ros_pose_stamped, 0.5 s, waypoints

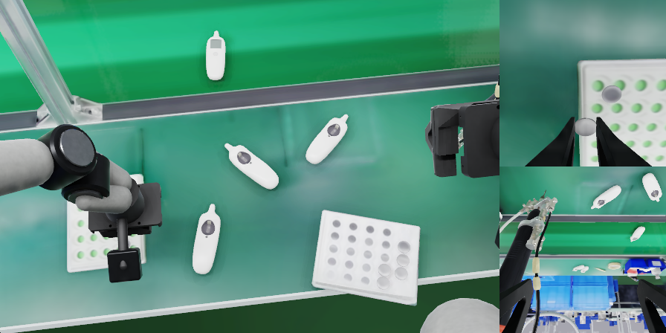R 278 -245 362, 56 2 -83, -2 100 0, 89. L 325 168 50, 0 1 -100, -1 100 1, 18. Camera 11 20 860, 45 -4 -89, -10 -100 0
right_pose: {position: {x: 0.2780, y: -0.2447, z: 0.3619}, orientation: {x: -0.011, y: 0.956, z: 0.005, w: 0.293}}
right_gripper: {position: 0.0894}
left_pose: {position: {x: 0.3252, y: 0.1681, z: 0.0499}, orientation: {x: 0.004, y: -1.000, z: -0.003, w: 0.002}}
left_gripper: {position: 0.0178}

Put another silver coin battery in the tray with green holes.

right_gripper: {position: 0.0893}
left_pose: {position: {x: 0.3372, y: 0.1881, z: 0.0360}, orientation: {x: -0.001, y: -1.000, z: 0.000, w: 0.002}}
left_gripper: {position: 0.0142}
